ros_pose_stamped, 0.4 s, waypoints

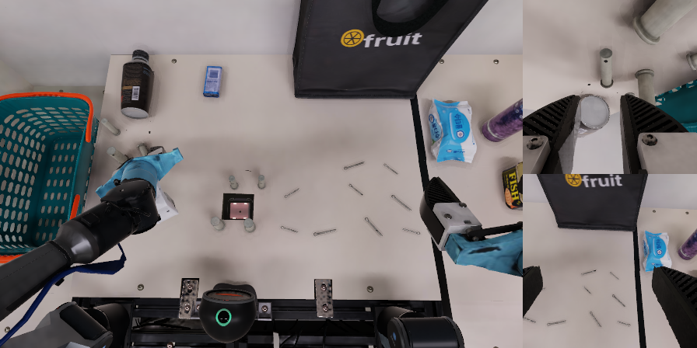R 199 -282 332, 77 2 -64, 4 -100 2, 96. L 328 236 69, 58 30 -76, -48 88 -2, 33. Camera 107 -24 691, 29 1 -96, 1 -100 -1
right_pose: {position: {x: 0.1993, y: -0.2820, z: 0.3317}, orientation: {x: 0.905, y: 0.023, z: 0.426, w: 0.002}}
right_gripper: {position: 0.0956}
left_pose: {position: {x: 0.3284, y: 0.2364, z: 0.0691}, orientation: {x: -0.235, y: 0.908, z: 0.077, w: 0.337}}
left_gripper: {position: 0.0326}

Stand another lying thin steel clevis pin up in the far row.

right_pose: {position: {x: 0.1994, y: -0.2822, z: 0.3319}, orientation: {x: 0.904, y: 0.023, z: 0.426, w: 0.002}}
left_pose: {position: {x: 0.3457, y: 0.2501, z: 0.0165}, orientation: {x: -0.232, y: 0.911, z: 0.079, w: 0.332}}
left_gripper: {position: 0.0334}
